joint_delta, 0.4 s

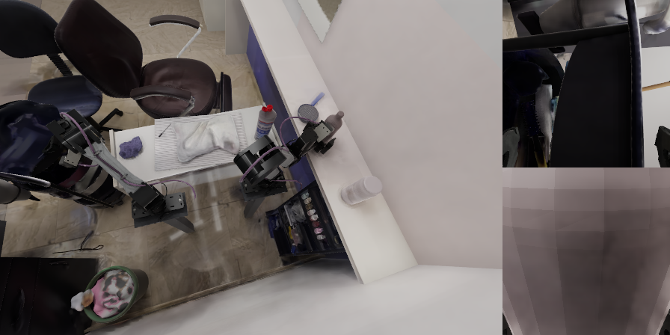R joints -69 57 5 48 -1 0, 116 -524 196, 37 -93 -9, -93 -37 0, 90. L joints 35 145 76 34 -60 -113, 338 639 4, -15 95 -29, 9 30 95, 90. Camera -249 3 899, 35 -21 -91, -26 -96 12

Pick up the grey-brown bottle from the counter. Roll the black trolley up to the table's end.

L499542577486474505500
